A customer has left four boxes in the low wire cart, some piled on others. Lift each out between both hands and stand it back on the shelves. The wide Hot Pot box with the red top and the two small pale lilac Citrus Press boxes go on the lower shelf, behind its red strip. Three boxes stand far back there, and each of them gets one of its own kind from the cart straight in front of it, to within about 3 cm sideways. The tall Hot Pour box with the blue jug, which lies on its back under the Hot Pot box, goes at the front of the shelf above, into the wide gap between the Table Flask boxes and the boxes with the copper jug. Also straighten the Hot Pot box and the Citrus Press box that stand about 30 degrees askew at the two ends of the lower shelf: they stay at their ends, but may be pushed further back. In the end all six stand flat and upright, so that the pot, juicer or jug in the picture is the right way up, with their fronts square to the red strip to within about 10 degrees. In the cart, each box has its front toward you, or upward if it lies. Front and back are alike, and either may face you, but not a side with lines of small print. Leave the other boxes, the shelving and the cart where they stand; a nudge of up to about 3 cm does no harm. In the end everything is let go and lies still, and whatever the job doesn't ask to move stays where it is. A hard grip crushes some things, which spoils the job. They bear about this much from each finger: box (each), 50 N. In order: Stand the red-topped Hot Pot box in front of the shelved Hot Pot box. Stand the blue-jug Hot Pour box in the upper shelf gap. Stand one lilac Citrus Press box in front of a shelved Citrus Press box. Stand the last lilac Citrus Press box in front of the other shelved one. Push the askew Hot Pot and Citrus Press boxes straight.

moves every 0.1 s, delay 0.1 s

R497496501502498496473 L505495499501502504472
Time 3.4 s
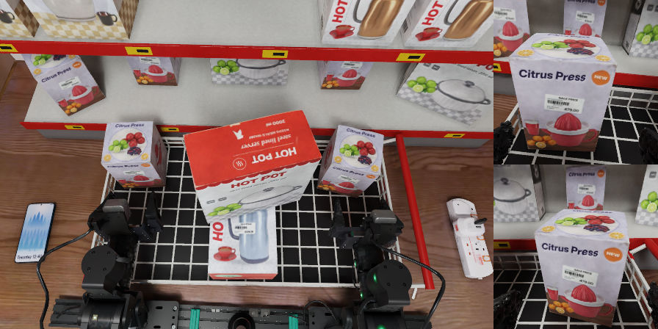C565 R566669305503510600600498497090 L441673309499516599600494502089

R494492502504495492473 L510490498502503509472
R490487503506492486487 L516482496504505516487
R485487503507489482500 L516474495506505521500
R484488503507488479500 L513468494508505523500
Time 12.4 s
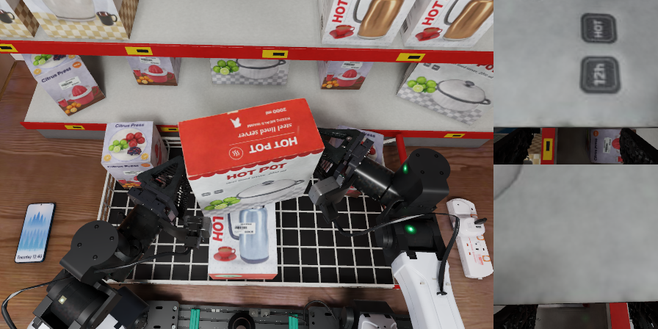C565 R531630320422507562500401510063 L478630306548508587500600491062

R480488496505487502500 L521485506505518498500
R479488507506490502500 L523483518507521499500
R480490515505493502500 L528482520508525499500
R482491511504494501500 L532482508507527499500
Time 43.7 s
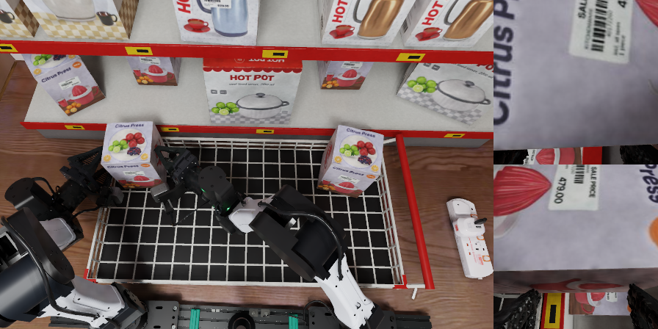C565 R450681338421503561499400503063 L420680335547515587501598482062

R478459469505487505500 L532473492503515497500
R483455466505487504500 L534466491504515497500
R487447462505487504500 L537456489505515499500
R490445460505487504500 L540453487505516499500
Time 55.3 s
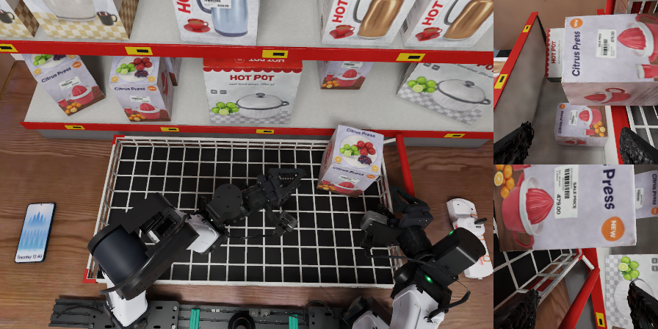C565 R585676309486533593515408535063 L536672319589497545500600506062

R505483502505495496500 L516495500
R503482503505495496500 L515496500
R500482503506495496500 L512496500
R498482504506495495500 L509496501
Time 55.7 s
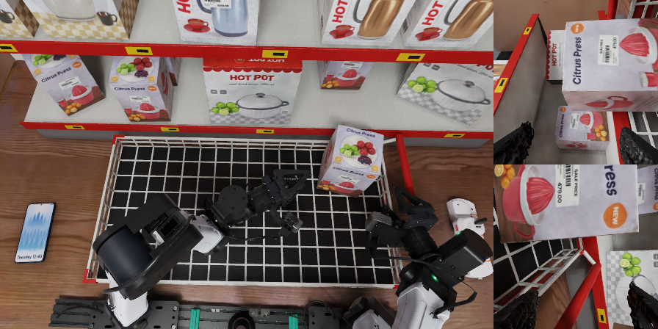C565 R587677309486534593516408536063 L539672318589497545500600506062

R498482504506495496500 L508496501
R498482504505496496500 L508496501
R498482504505496496500 L508496501
R498485503505497496500 L506496500
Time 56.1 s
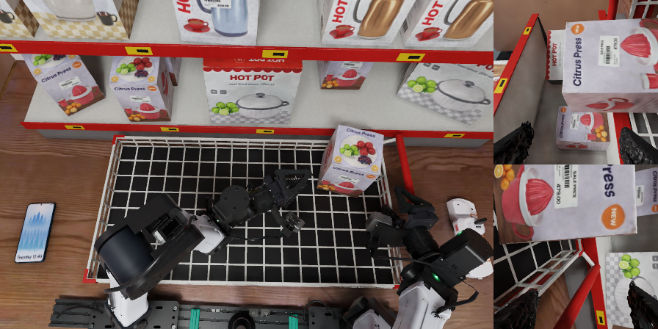C565 R587675309485533593514407535063 L540671319589496545501600507062

R498490501503497497500 L504498500
R498494501502498498500 L502499500
R500496501
R500499500
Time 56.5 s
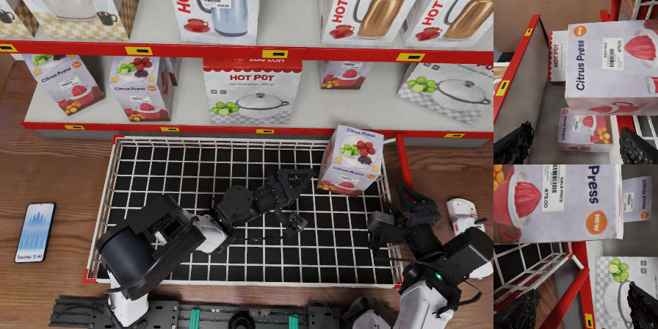C565 R587673310483531594510406532063 L541671319589496546500600508062

hold
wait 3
R502505511500500501500 L504505514
R504509523500498501500 L508511527
R504513524498499504500 L508513528
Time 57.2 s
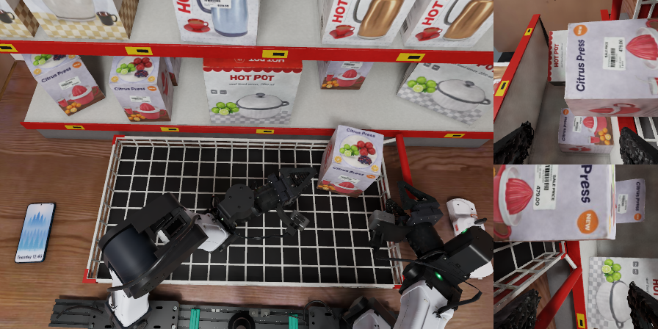C565 R587671312483527595506404529063 L543671320589495546501600508062

R503520527495500506500 L507514531
R502517531497501504500 L509512533500502500500
R503516530497501504500 L510511530
R500518528495502505500 L510512527
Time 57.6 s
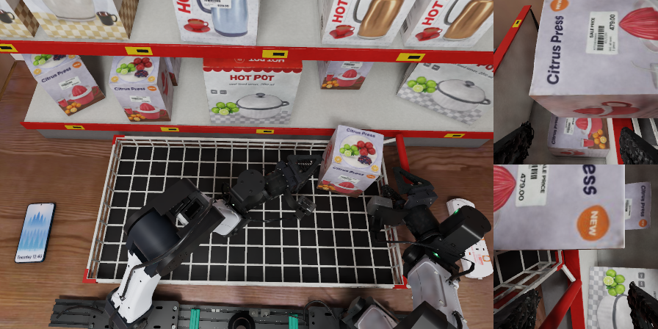C565 R588676323478527594507405530063 L549677332588496546500600508062

R498517528496501504500 L512511524
R494513521497502503500 L513507515
R492511512496503503500 L511504507
R482507503497499504500 L515500492500505500500
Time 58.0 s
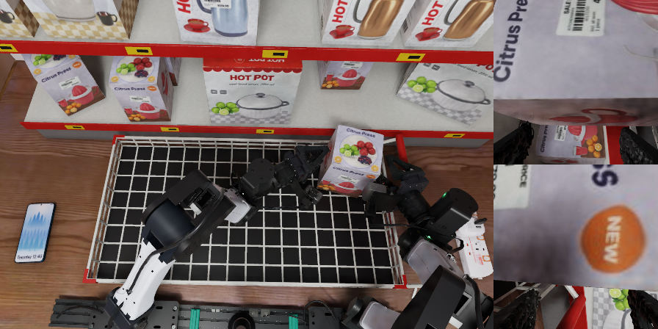C565 R586678330475528593508405531063 L554679338589496546500600508062

R475506499498495505500 L520498480500509499500
R469506492498492506500 L521499470500512500500
R460507486498487508500 L524499460500515500500
R462501486499486507500 L523490461501515499500
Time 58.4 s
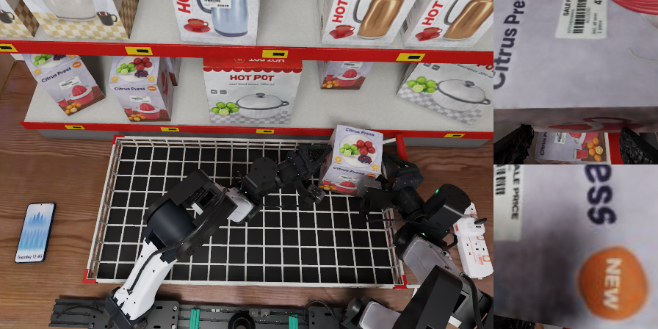C565 R584678331476528593509405531063 L555679338589496546500600508062

R464495489501485506500 L522482463502515498500
R465485490502485505500 L520478461502515498500
R466479491503484504500 L519475459502515499500
R468473493505484504500 L518473458502515499500
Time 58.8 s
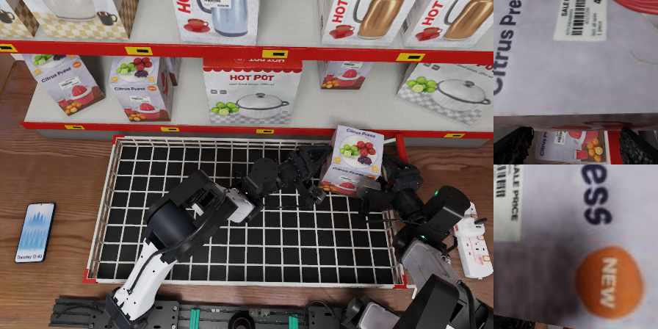C565 R584677329478531593511406534063 L555679337589497546500600507062

R469473496507483503500 L518473458502515498500
R470467493507483503500 L518468456502515498500
R470462488506484504500 L518464454502516499500
R470464490507484503500 L518467456502516498500
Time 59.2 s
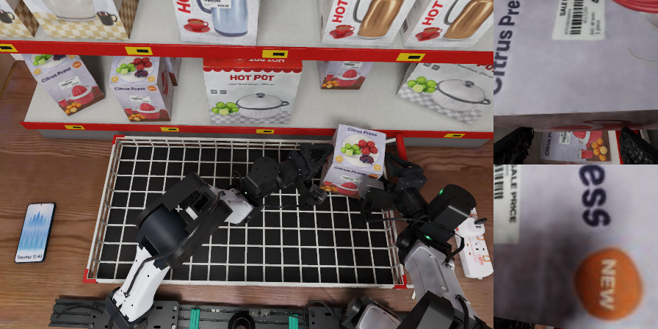C565 R584673328478531592512407534063 L555674335589498546499600506062

R469470494508483502500 L517473460503515497500
R469483496506483504500 L517484462502515498500
R469488495505483504500 L517489462501515499500
R469488495504483504500 L517489462501515499500
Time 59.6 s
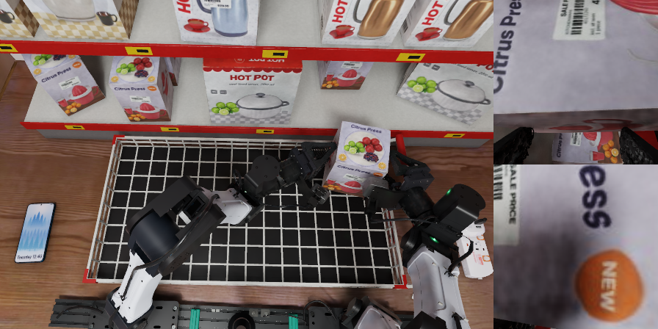C565 R584668328478529593510406532063 L555670334589496545500600508062

R469488495504483504500 L517489462501515499500
R469488495505483504500 L517489462501515499500
R469487496505483504500 L517488463502515499500
R469487496505484504500 L517488463502515499500
R469479497505479506500 L519478461502511499500
R469470499505475507500 L522468459503508499500
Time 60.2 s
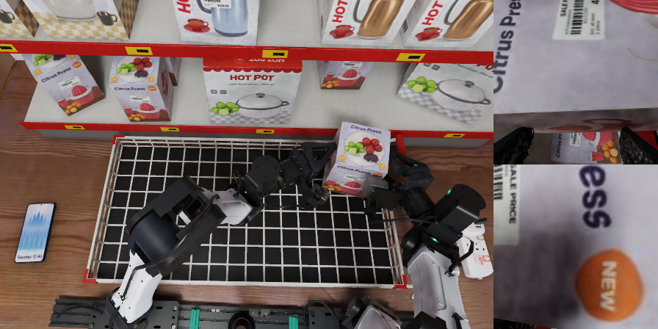C565 R584668327478530593510406532063 L555670334589497546500600507062

R470457508508470507500 L524448467506502497500
R470450515510467507500 L526434476509497496500
R466454522510466508500 L528442487509497497500
R462459525510465508500 L529453494509497498500
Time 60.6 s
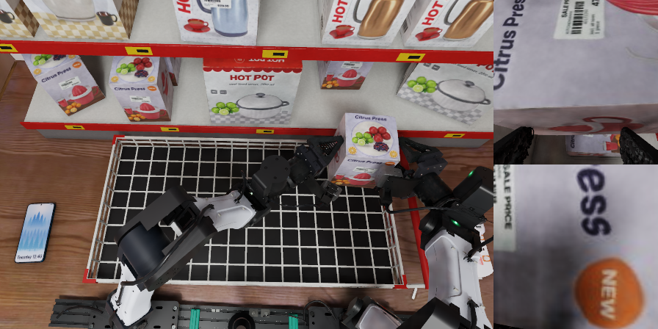C565 R587659333468527591507405531063 L557660335582496557498600509062

R457470520507467509500 L527466494507500499500
R455477520505470509500 L524475500506502499500
R456482522504472509500 L524481508505503498500
R456486522502474509500 L524486511504505499500
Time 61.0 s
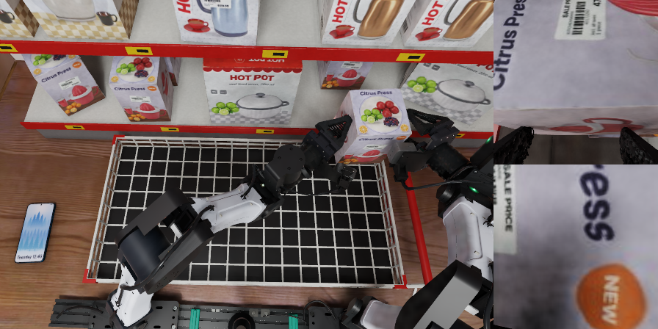C565 R588650345456521588504403525063 L558651343573493568496599514062

R455491524501476509500 L525490514503507499500
R454491526500477508500 L527490515503509499500
R454492530500478508500 L529491516503510499500
R452496531500479507500 L530494515502511499500
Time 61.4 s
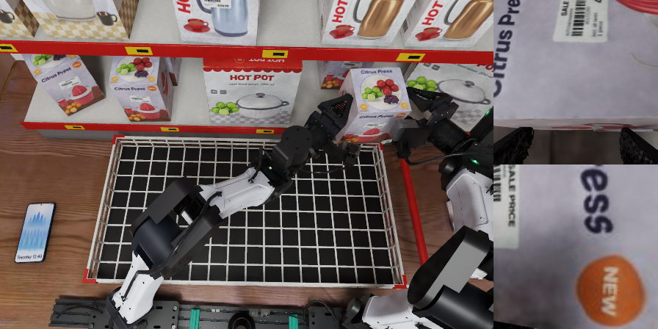C565 R589648359452520586503403524063 L559649358567491574496599515062

R451499532500479507500 L532497514502513499500
R450499524500480507500 L533498505502514499500
R449503519499480507500 L534502499502516499500
R449506515499480507500 L535504494502518499500
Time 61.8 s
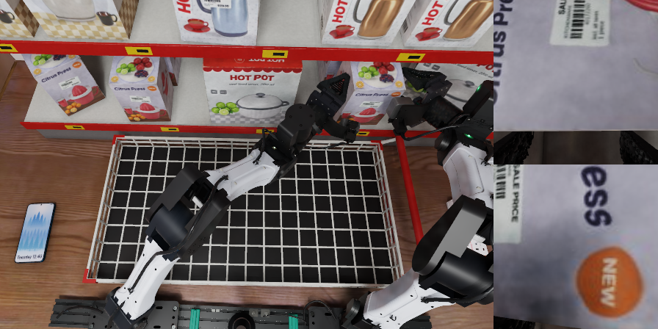C565 R590649371451519585504403524063 L560650370563491577495599515062

R449514511498480506500 L536511488499519499500
R448521505496480506500 L536517481497519499500
R449520500495481506500 L537516476496519499500
R451515498496482506500 L537512474497519499500
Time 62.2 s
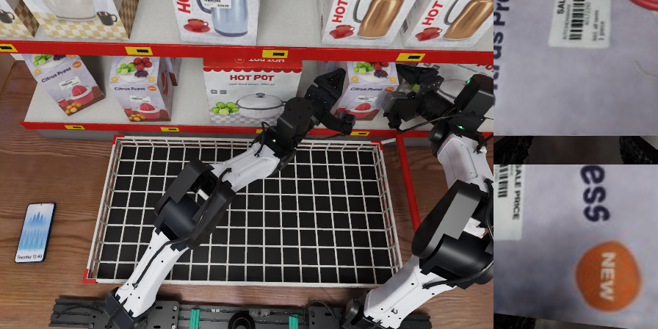C565 R590656376450522584505404529063 L560657376562494578495599512062

R452510497498482505500 L536507473498519499500
R452507496499482505500 L535504473499518498500
R452507496499482505500 L535504473499518499500
R453505496499482505500 L534502473499518499500
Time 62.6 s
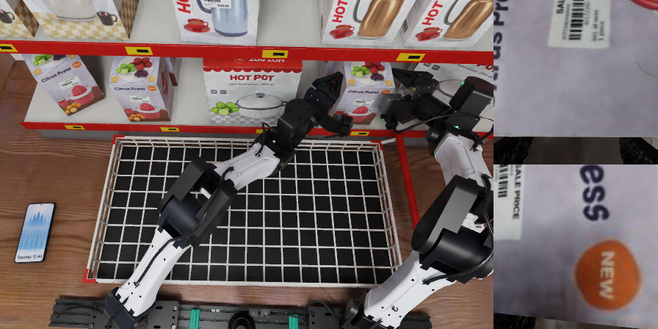C565 R590659377451524583505405531063 L560660377563495578495599510062

R453504496499483505500 L534502473499517499500
R454503495500483505500 L533503473500517499500
R454504495500484505500 L533505473500517499500
R454503495500483505500 L533504473500517499500
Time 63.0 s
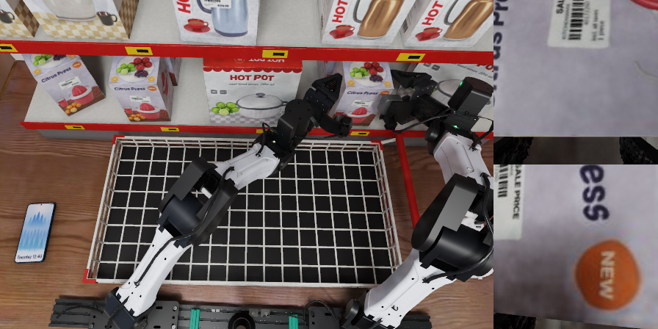C565 R590661377451526583505406532063 L560661377563497578495600508062

R454503495500483506500 L533503473500517499500
R454501494500483506500 L533502473500517499500
R454500494500483506500 L533501473500517499500
R454500494500483506500 L533501472500517499500
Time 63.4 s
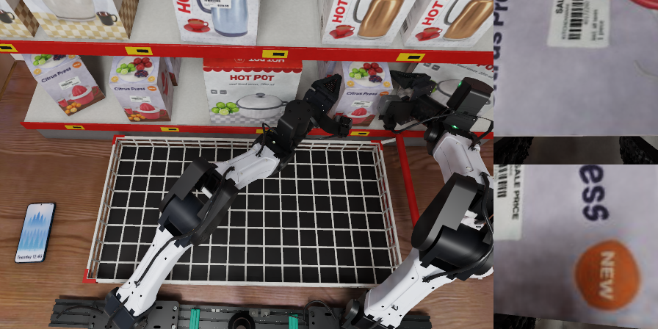C565 R590661378451526583505406533063 L560662377562497578495600508062

R454500494500483506500 L533500472500517499500
R454500494500483506500 L533500472500517499500
R454500494500483506500 L533501473500517499500
R454500494500483506500 L533501472500517499500
R468501497500488504500 L521502482500512499500
R481503499500493502500 L509503491499508500500
R485503500499494502500 L505504494499506500500
R496504501499496502500 L496504496499504500500
R508504502500499501500 L486504498499502500500
R509505500499500503500 L484504487498500497500
R507507497498501506500 L485501476497499495500
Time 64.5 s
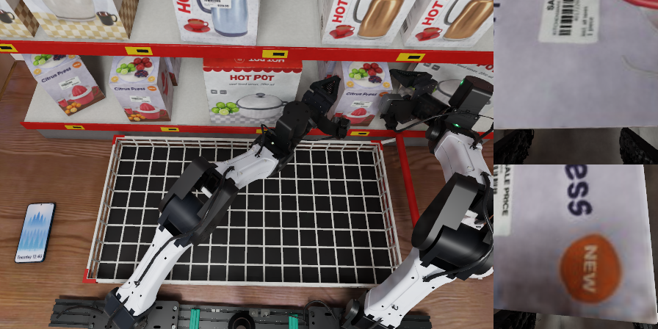C565 R590660378450525583505405532063 L558668376563500578493600506062

R509511496496504509500 L479486469497496490500
R511514494494506512500 L475472466498494485500
R512520491490508514500 L470469467497492482500
R513521489490508516500 L464476470495491482500
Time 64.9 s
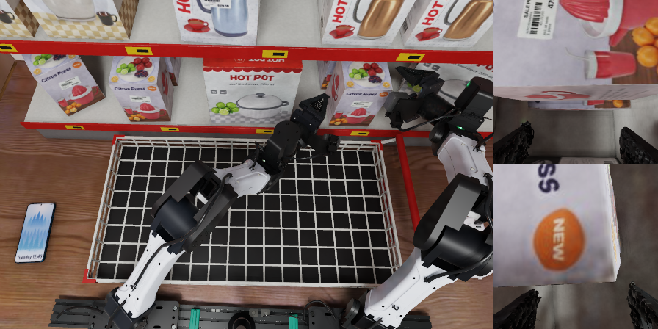C565 R593658378451521585510405530063 L552670368560499580498600502062

R511517490491507514500 L465483478495492484500
R512515490491508514500 L461486483495492484500
R512512490492508514500 L457486484495492483500
R513511490492509515500 L454485484494492482500
